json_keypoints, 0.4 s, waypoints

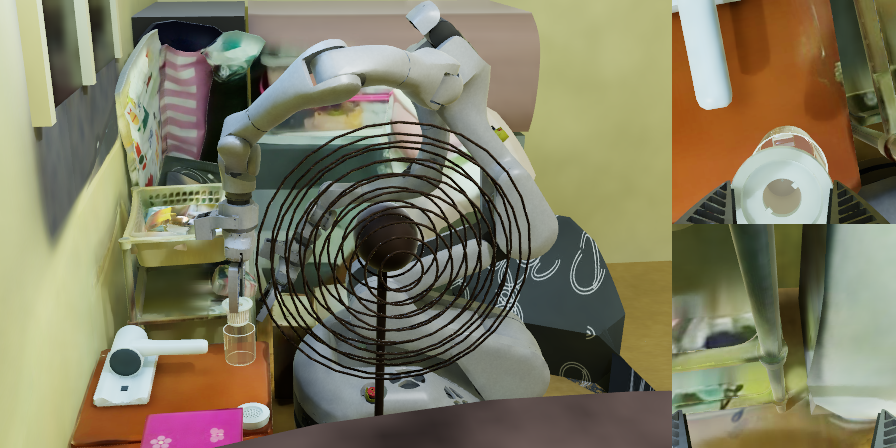R 437 -218 -297, 51 2 -86, 0 -100 -2, 119. L 464 256 -44, 5 -1 -100, -11 -99 0, 61. Base. Camera 312 1911 742, -4 -94 -34, -100 4 0
{"right": {"points": [376.2, -219.5, -193.5, 437.3, -148.1, -295.5, 436.9, -287.2, -298.2]}, "left": {"points": [458.4, 256.9, 75.8, 459.8, 215.9, -44.0, 469.1, 296.4, -44.1]}, "base": [0.0, 0.0, 0.000]}

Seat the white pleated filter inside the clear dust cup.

{"right": {"points": [376.4, -219.5, -193.3, 437.5, -148.1, -295.3, 437.1, -287.2, -298.0]}, "left": {"points": [456.9, 252.6, 73.9, 458.3, 215.8, -46.0, 466.8, 288.8, -45.8]}}
